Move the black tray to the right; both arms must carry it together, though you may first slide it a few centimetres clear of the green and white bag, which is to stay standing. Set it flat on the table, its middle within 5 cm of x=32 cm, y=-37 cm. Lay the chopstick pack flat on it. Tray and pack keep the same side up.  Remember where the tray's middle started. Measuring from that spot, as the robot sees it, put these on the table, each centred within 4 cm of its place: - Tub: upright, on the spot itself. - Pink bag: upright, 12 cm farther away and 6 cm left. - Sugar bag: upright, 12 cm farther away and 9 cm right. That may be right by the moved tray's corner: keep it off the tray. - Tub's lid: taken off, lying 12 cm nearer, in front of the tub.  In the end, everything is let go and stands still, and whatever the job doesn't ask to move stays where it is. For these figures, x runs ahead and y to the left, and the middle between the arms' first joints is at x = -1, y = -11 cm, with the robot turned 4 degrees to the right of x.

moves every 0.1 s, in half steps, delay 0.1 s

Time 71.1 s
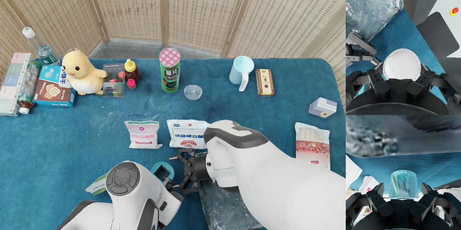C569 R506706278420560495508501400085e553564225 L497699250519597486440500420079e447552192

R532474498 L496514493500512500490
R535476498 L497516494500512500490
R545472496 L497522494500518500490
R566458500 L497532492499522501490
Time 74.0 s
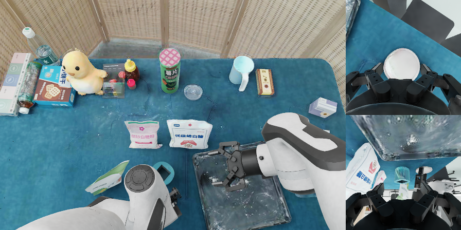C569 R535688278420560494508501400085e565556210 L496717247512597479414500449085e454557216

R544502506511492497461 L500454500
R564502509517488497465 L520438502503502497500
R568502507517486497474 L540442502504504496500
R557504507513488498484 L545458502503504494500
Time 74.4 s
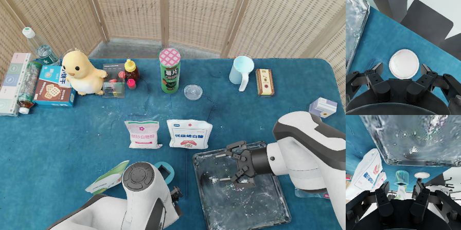C569 R546688279422563494516511402052e566556211 L500707247514597480413502450085e451554207

R557504507514488497494 L548466508503506494461
R560504507515486495500 L554468516504508493461
R567502509515486495500 L564468514505510491464
R567502509516486498500 L564480520504508490474
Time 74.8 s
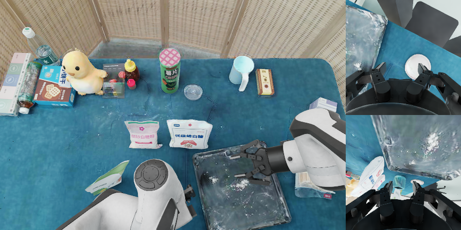C569 R558688281425566494526521406046e569557213 L511699250518597483411508456062e451553204

R565506507517486497500 L563494527504508490484
R565506507517488497500 L567502531504510490494
R564502509517488497500 L570502531505510489500
R565502510517486497500 L567498528507510490500
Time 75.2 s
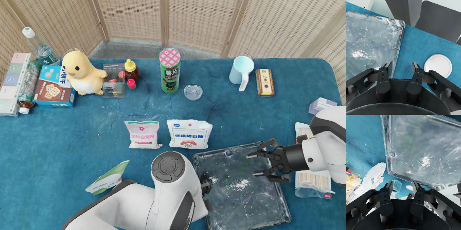C569 R572689283427568496535532412046e572559215 L524698256524596484409516462046e454555210

R567504509515486495500 L566498530507510490500
R564504509517486497500 L567500528504510490500
R565504507517486497500 L568502530504510490500
R565504507517486497500 L567502531505510491500
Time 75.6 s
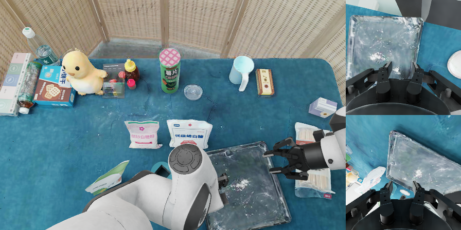C569 R585689284430571497545541421046e575561218 L537698262529595486408524470046e457558219

R565504510517486497500 L568500530507510490500
R565504510516486498500 L567500531505508489500
R567504509514486497500 L567500531505508489500
R567504509517486497500 L567502531504510490500
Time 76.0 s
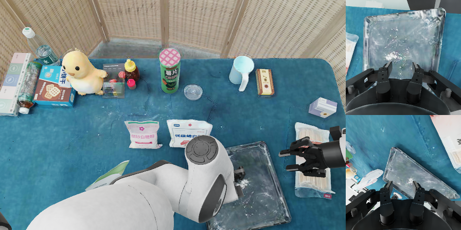C569 R599690286432574499554549431046e579563221 L551697269536593488408533478046e462563227

R564502509517486497500 L568500530505510491500
R564504509517486497500 L567500531505510491500
R565504510517486497500 L567500528505510489500
R565504510517486497500 L568502530505510489500
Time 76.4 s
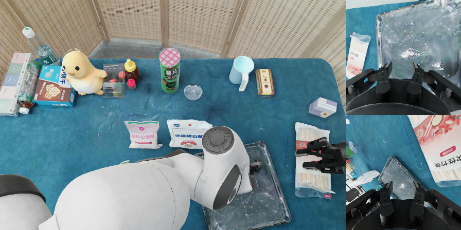C569 R613690288435576502562555444046e584566224 L565697275541591489409540487046e466569235

R565504507517486497500 L567502531505510489500
R564504509517486497500 L568500530505510491500
R564504509517486497500 L568500530504510490500
R565504510516486498500 L568500530504510490500
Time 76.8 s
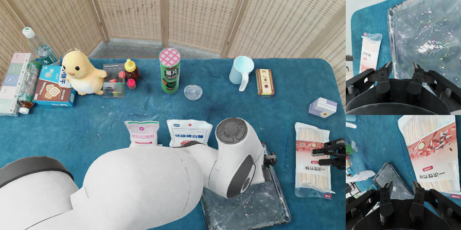C569 R626690289437577505569559458046e589570227 L578697282547588490412546495046e470576241

R565508510516488498500 L567502531505510489500
R562512510517488497500 L568500530507510490500
R560512510517486497500 L570498528504510490500
R551520513516488498500 L571500530504508490500
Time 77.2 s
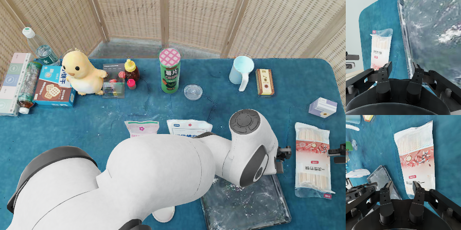C569 R640692290439578508574561472046e596576230 L592696288552584490415553504046e475584247

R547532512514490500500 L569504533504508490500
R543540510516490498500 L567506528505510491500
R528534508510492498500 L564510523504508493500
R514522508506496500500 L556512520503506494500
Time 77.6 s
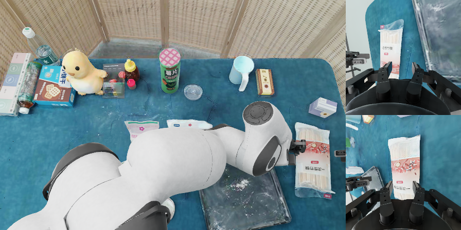C569 R649698291439579511577562483046e601581232 L605697294557581489419558511046e481594250

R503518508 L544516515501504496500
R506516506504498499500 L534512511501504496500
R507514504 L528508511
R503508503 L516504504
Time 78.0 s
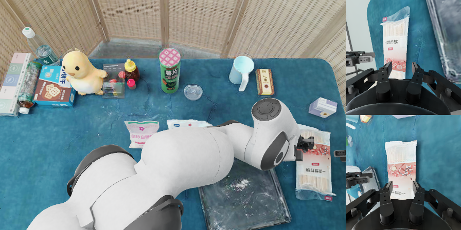C569 R649701292439579511577561485046e603584233 L612700297559580488421560514046e485602252

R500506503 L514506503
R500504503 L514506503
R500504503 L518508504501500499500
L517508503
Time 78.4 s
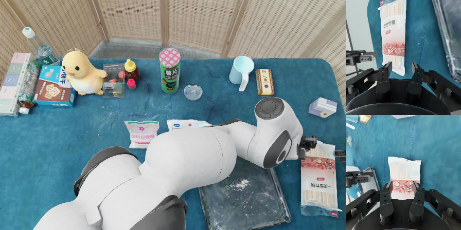C569 R649701292439579511577562485046e603584233 L614701298559580488422560515046e487605252

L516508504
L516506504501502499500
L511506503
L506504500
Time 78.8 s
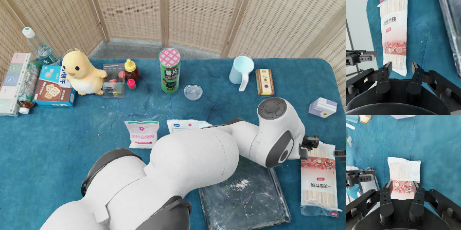C569 R649701293439579511577562486046e603584233 L617702299560579489422561516046e488607252

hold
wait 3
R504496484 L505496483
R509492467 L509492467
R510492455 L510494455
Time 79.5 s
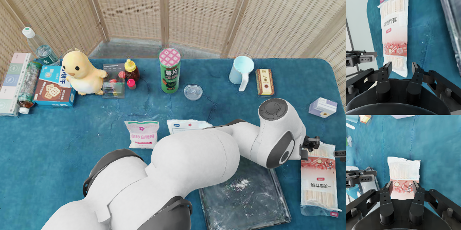C569 R650701290439579512577562485046e603583232 L618702296560579488422561516046e489607251

R506494459 L508498460
R502500469 L502502472499498499500
R501502476 L501500479
R502500480 L501498482
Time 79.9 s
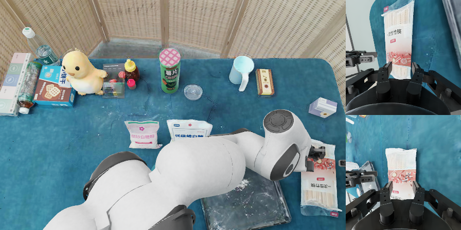C569 R652701283439578512577562486046e604581230 L619702289560579488422561515046e490605249

R501498482 L501500484
R501500484 L503502486
R501502484 L503504486
R501504484 L503504486
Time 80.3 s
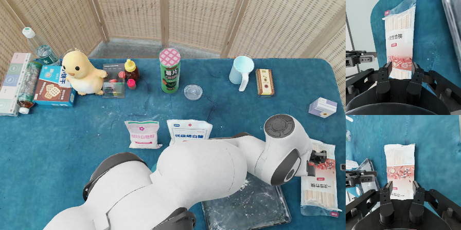C569 R652701280439578512577562486046e604581229 L620702286560579488423561516046e490604248

R501502484500498500500 L501502487
R501500490 L498500493
R500498494
hold
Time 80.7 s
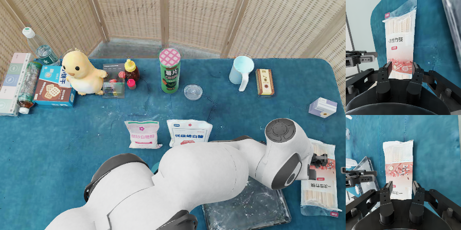C569 R653702279439578512577562486046e604581229 L620702284560579488423561516046e490604248

hold
hold
hold
hold
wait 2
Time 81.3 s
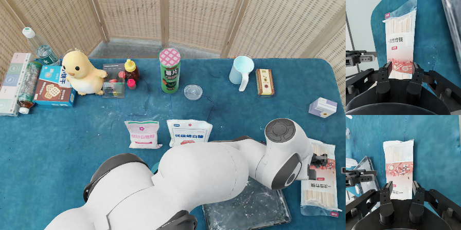C569 R652702278439578511577562486046e604581229 L620702284560579488422561515046e491604248

hold
R497506500 L503506500
R494512500500502500500 L504514499
R494520500 L507520498
R494522503 L508520500
R496520504 L510518501
R496520504 L509518503
